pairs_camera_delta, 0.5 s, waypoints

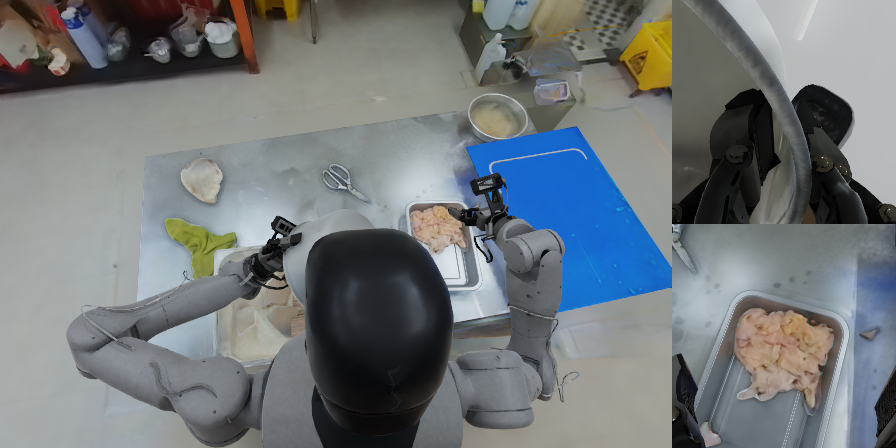R 365 -58 980, -25 -47 84, 95 -28 12, 121. L -76 35 787, 70 -46 -55, -71 -48 -52, 8. Camera 1120, -1 -42 -91

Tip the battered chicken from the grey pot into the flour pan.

L: position x=+0 y=+1 z=+3 rotation rx=-0.8 ry=+0.3 rz=-0.3 grip=-8
